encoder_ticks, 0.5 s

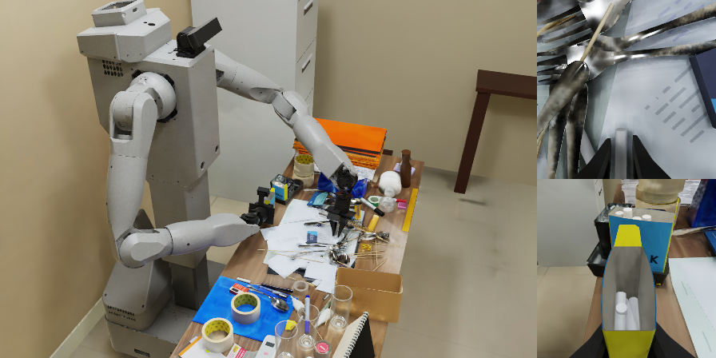R joints -6 -34 54 102 -14 -2 37, 320 114 39, 0 96 -29, 100 0 0, 25. L joints 51 34 -75 -75 3 26 60, 607 66 22, -3 -36 -93, -100 10 0, 16. Camera 890 -1451 1310, -28 78 -56, 94 34 0
1978,1664,2666,3208,1891,2030,2466,25,2631,2433,1198,1191,2078,2341,2736,16

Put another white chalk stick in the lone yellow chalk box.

1978,1664,2666,3208,1891,2030,2466,22,2631,2432,1198,1191,2078,2341,2736,8
